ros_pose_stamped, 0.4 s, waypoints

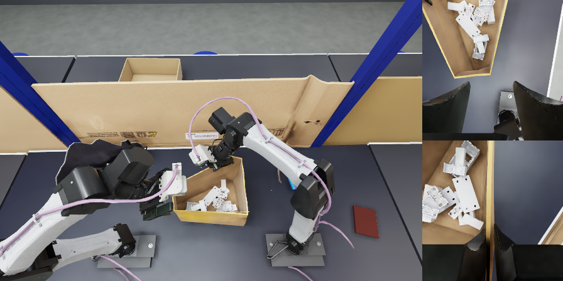R 233 -14 189, -27 53 -80, 88 48 3, 7. L 83 119 294, 7 -66 -75, -99 -12 1, 60. Camera -104 -3 922, 53 0 -85, -1 -100 0
right_pose: {position: {x: 0.2332, y: -0.0139, z: 0.1886}, orientation: {x: -0.479, y: -0.820, z: -0.172, w: 0.264}}
right_gripper: {position: 0.0070}
left_pose: {position: {x: 0.0830, y: 0.1193, z: 0.2941}, orientation: {x: 0.702, y: -0.618, z: 0.261, w: 0.238}}
left_gripper: {position: 0.0595}

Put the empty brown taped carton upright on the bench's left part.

right_pose: {position: {x: 0.2218, y: -0.0003, z: 0.2131}, orientation: {x: -0.462, y: -0.811, z: -0.197, w: 0.302}}
right_gripper: {position: 0.0000}
left_pose: {position: {x: 0.0651, y: 0.1071, z: 0.2937}, orientation: {x: 0.662, y: -0.653, z: 0.258, w: 0.262}}
left_gripper: {position: 0.0596}
